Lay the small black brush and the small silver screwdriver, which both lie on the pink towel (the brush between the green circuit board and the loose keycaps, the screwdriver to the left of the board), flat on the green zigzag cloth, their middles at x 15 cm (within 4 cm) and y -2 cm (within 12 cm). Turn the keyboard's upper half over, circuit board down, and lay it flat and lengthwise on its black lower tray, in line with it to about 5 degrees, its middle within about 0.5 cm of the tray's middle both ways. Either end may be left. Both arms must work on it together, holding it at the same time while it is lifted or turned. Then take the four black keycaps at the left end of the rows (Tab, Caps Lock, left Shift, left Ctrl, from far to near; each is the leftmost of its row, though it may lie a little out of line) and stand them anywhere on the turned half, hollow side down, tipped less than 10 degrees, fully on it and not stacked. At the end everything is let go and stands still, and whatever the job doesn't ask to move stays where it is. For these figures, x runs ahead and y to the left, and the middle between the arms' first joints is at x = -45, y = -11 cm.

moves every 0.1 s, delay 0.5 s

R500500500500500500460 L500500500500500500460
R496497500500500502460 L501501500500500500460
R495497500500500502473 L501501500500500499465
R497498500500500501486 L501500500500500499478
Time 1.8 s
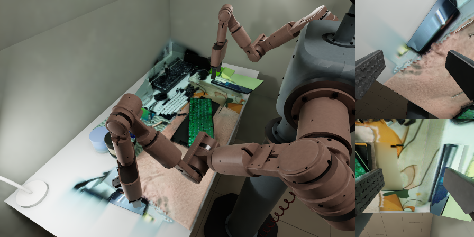C543 R558675527500600502544499590071e608641524 L464675341500600499473501596071e513642343

R497498500501500501493 L501500499500500500490
R497498501
R498498500
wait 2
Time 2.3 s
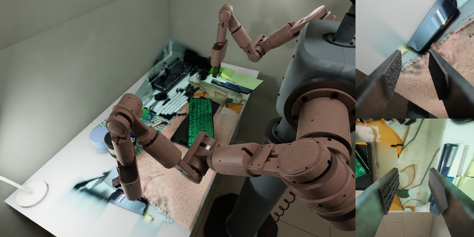C543 R558675527500600502544499590036e608641524 L464675341500600499473501596029e513641343

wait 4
R496502499500499500500e499500500
R487506495501496502500e499501497
R474511489502493505500e498503494
R463516482503490507500e497504492
R454519473503487509500e495504489
R449521464503485510500e495505488
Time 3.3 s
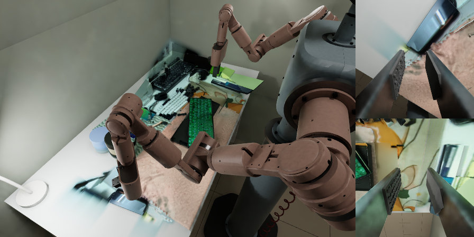C543 R557675527499600502544499590034e608641524 L464674341499600499473501596026e513641343

R447523455502483511500e494505487
R448522448502482512500e495505487
R451520442501483512500e495504487
R456518439500483512500e495504488
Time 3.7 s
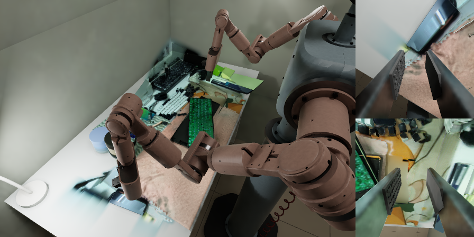C543 R540682519486599506529499596034e606643520 L464674341499600499473501596026e513641343

R465515439500484511500e496504489
R472513441499485510500e497503490
R479510449498488509500e498502492
R487508461499491507500e499502495
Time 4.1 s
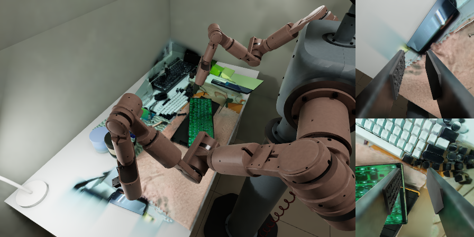C543 R520691500470595503507499600034e604644516 L464674341499600499473501596026e513641343

R494504477500495503500e499501497
R498502491e498500498
R499500498
hold
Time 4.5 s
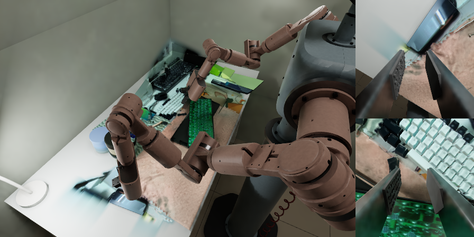C543 R507696477456589494486500599034e603645512 L464674341499600499473501596026e513641343

hold
hold
R500501501
R500502501500499500500
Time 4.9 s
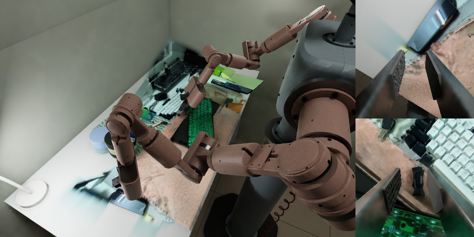C543 R506698470454588491482500598034e602646511 L464674341499600499473501596026e513641343

R500502501
R500502502
R500502502500499500500
R500502501
R501502501
R501502501
R500502502500499501500
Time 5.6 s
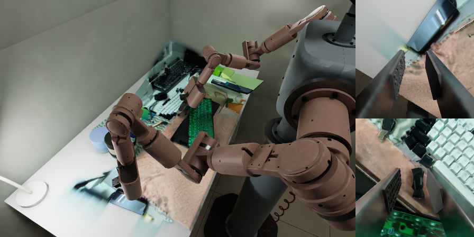C543 R506698470454588491481500598034e602645511 L464674341499600499473501596026e513641343

R500503502
R501503502
R501502501500499500500
R501503501
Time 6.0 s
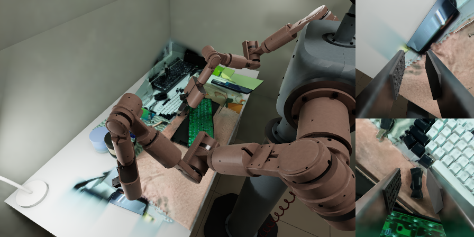C543 R505698471454588491480500598034e603646511 L464674341499600499473501596026e513641343

R500502501
R500502501
R501503502500499500500
R501503502
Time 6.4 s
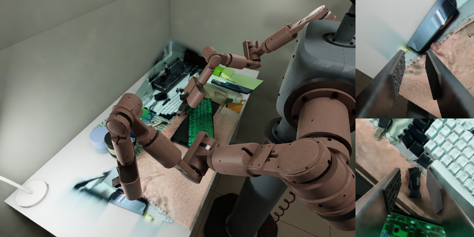C543 R505699472453588490479500598034e604646512 L464674341499600499473501596026e513641343

R501502502
R500502501500499500500
R500503501
R501503501
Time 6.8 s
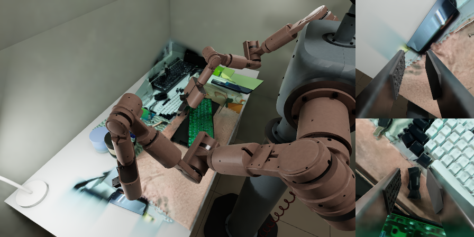C543 R506700472453588490478500597034e604646512 L464674341499600499473501596026e513641343

R501502501
R500502501
R500503500
R500503500
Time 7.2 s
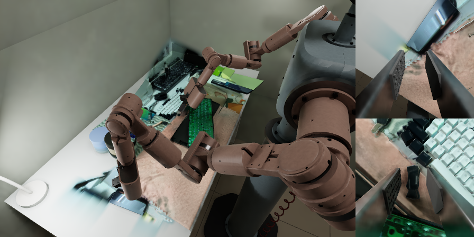C543 R506701472453588489477500597034e605646513 L464674341499600499473501596026e513641343

R500503500
R500502500
R501502500
R501503500
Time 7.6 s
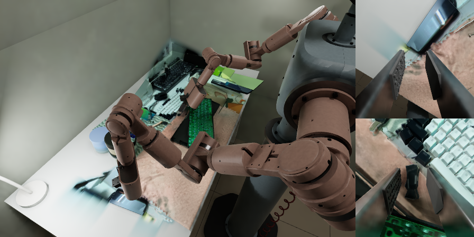C543 R506701473453588489477500597034e605646513 L464674341499600499473501596026e513641343

R500503500
R500500500
hold
hold
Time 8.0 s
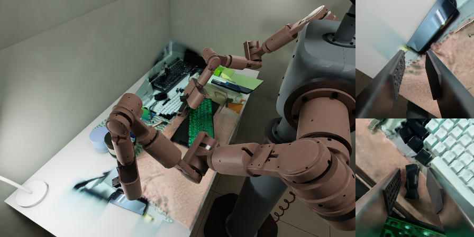C543 R506702472453588489477500597034e605647513 L464674341499600499473501596026e513641343

hold
R501500500
hold
R500500500500500500495
R500500500500500500495
R500500500500500500493
R500500500500500500493
R500500500500500500493
R500500500500500500493
R500500500500500500493
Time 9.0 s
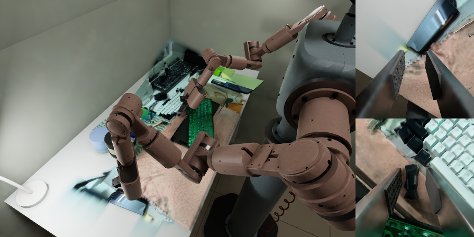C543 R506702473453587489477500597029e606647513 L464674341499600499473501596026e513641343

R500500500500500500493
R500500500500500500495
R500500500500500500495
R500494500500500500506
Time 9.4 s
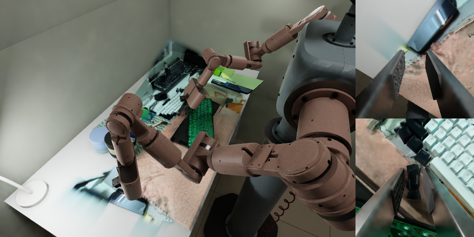C543 R505702473453587489477500597021e606647513 L464674341499600499473501596026e513641343

R500489500
R499483499
R497480499
R495476497
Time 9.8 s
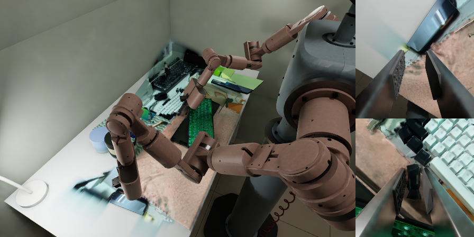C543 R505702473453587489477500597021e605646513 L464674341499600499473501596026e513641343

R493473495
R495483496
R498495499
hold
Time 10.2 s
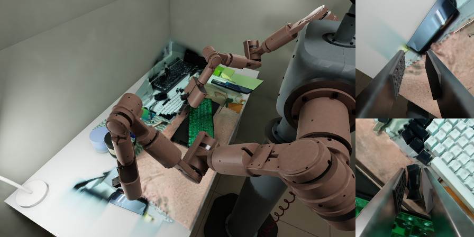C543 R506696472454588489477500597021e603644513 L464674341499600499473501596026e513641343

hold
hold
R497500499e498499499
R490501495499501500500e493498494
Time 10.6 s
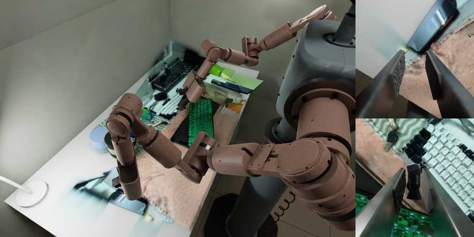C543 R504690472453588490477499597021e600642513 L464674341499600499473501596026e513641343

R480501489498501500500e486495488
R471501483497502500500e480492483
R466501479497502500500e475489478
R463502474498501500500e472486474
R460503470498502500500e470483469
R463504469e471481467
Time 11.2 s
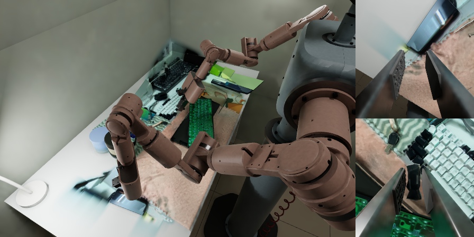C543 R499691468453588488479502598021e595640509 L464674341499600499473501596026e513641343

R466504467e473479466
R469503467501500500500e474477465
R474502468e477476465
R479502471502500500500e481477468
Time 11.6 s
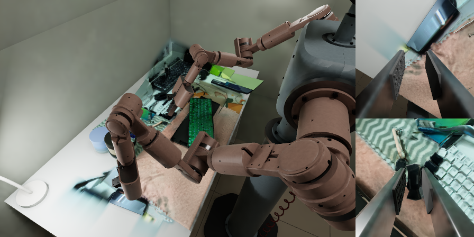C543 R485693460453587487482505598021e586636500 L464674341499600499473501596026e513641343

R485502475503500500500e485479471
R489501480503499500500e489482476
R492501485e493487482
R496500491501499501500e496493490
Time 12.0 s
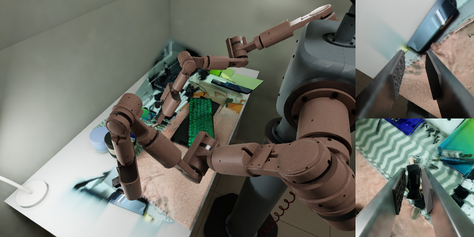C543 R472695446454588488483504598021e575626485 L464674341499600499473501596026e513641343

R499499496e499497496
hold
hold
hold
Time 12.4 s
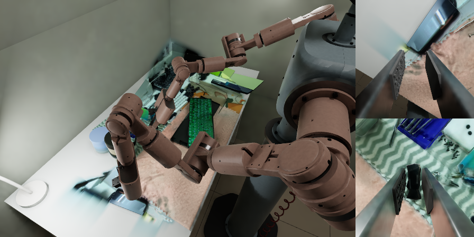C543 R468697440454588491483501598021e571620477 L464674341499600499473501596026e513641343

hold
R500504500501501499490
R500508500
R500510498
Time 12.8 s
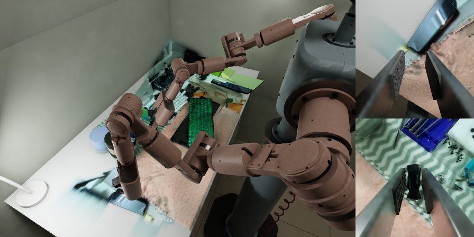C543 R468697439454588491482500598021e570619475 L464674341499600499473501596026e513641343

R500511499
R501510499
R501509499
R500506500
R500504500
R500502500500500500514
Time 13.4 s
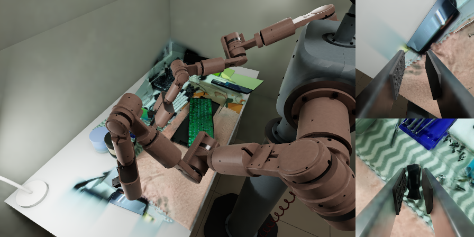C543 R467699439453588492483499598021e570618473 L464674341499600499473501596026e513641343

R501501500500500500511
hold
hold
hold
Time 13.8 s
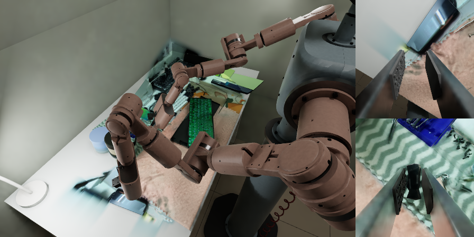C543 R467702439453588492483499598021e570619472 L464674341499600499473501596026e513641343

hold
R500492500
R500484500
R504478506495506499529
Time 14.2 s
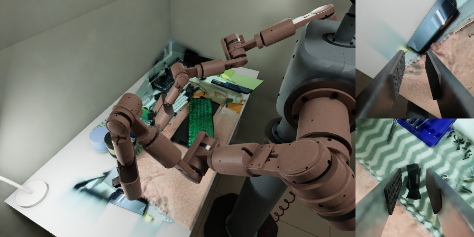C543 R467702439453588492483499598032e570619473 L464674341499600499473501596026e513641343

R508476512491512497529
R513477520490513497510
R516477525490514496500
R518479530490514496500
R519479530490514496500
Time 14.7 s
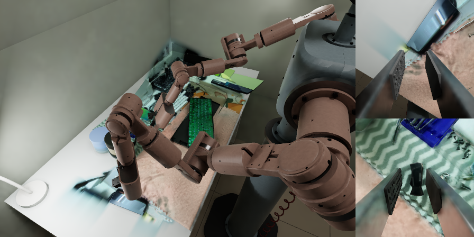C543 R469696439454588490489505599055e571620478 L464674341499600499473501596026e513641343

R519478528490514497500
R518479528490514496500
R519479529490514496500
R519479528490514496500
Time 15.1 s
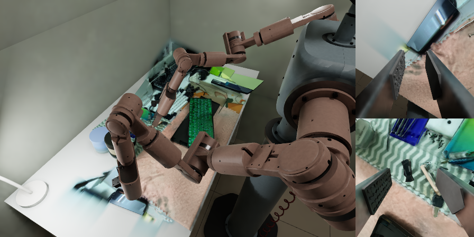C543 R476686449457589486511520597060e574622490 L464674341499600499473501596026e513641343

R511488518494508498500
R502497507
hold
hold
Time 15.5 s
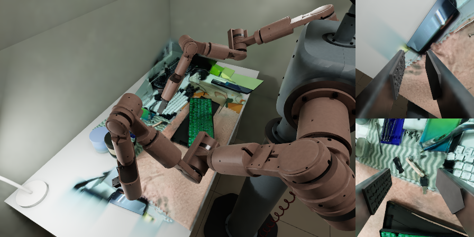C543 R483678458459589482530532590060e578624499 L464674341499600499473501596026e513641343

hold
R501500500e501500501
R503503500498502499500e502501503
R506506500495505497500e504501506
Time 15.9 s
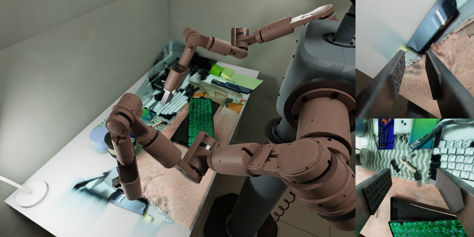C543 R485675463459589480538536585060e580625505 L464674341499600499473501596026e513641343

R510509500492507495500e506501510
R513511501490509494500e508502513
R515513502489512492500e510502515
R518515503487514490500e511502517
R520515503485516489500e514502519
R522515504484519487500e516502521
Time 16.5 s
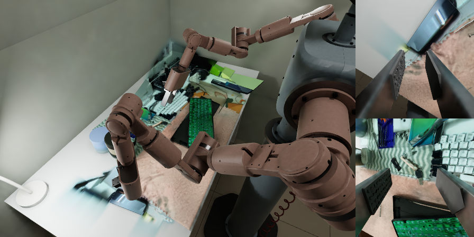C543 R488677462461589475546542578060e582626508 L464674341499600499473501596026e513641343

R524515506483521485500e517502522
R525513507482522484500e519501524
R525511509481524483500e521501524
R525509512480526481500e523500525
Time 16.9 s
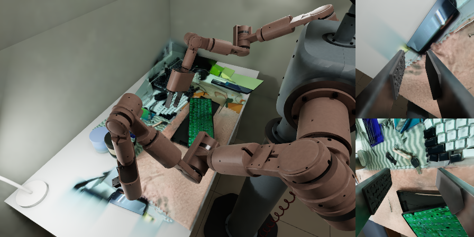C543 R495682462467588466565547559060e586626513 L464674341499600499473501596026e513641343

R524507513480527480500e523499524
R523505515480528479500e524498523
R521503517481528478500e524497522
R518501521481529477500e525495522
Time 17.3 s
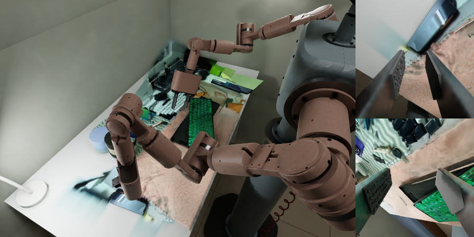C543 R505686464474584452589540520060e593627522 L464674341499600499473501596026e513641343

R515498523481529478500e525495521
R514497526481530478500e527495520
R512496528481529478500e526494519
R509496529482527479500e523493516
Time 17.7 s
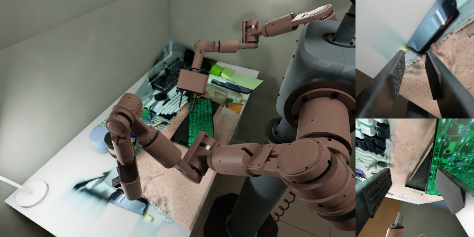C543 R515688470476574437594503467060e604626533 L464674341499600499473501596026e513641343

R507496530483526480500e523493515
R507496531484525482500e522493513
R506496531484523483500e522493512
R505496530486521485500e519494510
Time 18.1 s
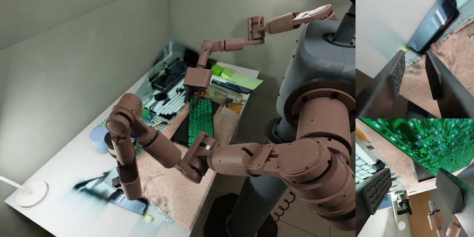C543 R519686478470565430571466438060e613624539 L464674341499600499473501596026e513641343

R504496528488519487500e517494509
R504497525489516489500e514494507
R503498520491512491500e510496505
R502499515494509494500e507497503
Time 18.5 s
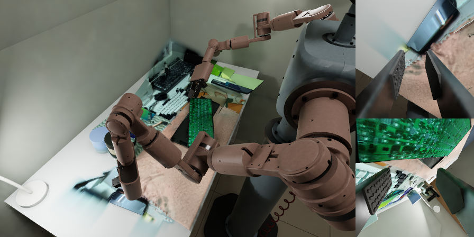C543 R522684492459555428527431432060e623621545 L464674341499600499473501596026e513641343

R501499509497505497500e505498502
R501500504e501499501
hold
hold
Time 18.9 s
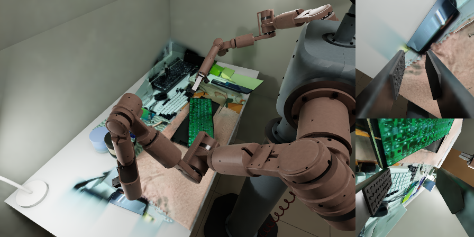C543 R523683501452552429501420440060e628619548 L464674341499600499473501596026e513641343

hold
hold
L498500502e500500500
L493499506500502503500e499501498
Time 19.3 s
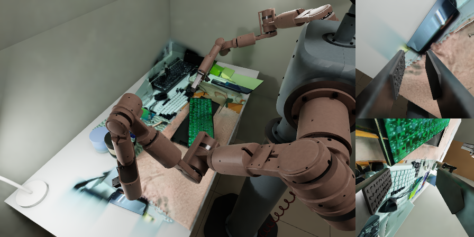C543 R523683502450551430498419442060e629619549 L464674341500600499473501596026e513642343

L487497511499505506500e499503496
L483496518498508508500e498504494
L481496526498510510500e497505492
L483496533498512511500e498506490
L489498540499515510500e498507490
L496502547499517509500e498507489
L506507552499518508500e499508489
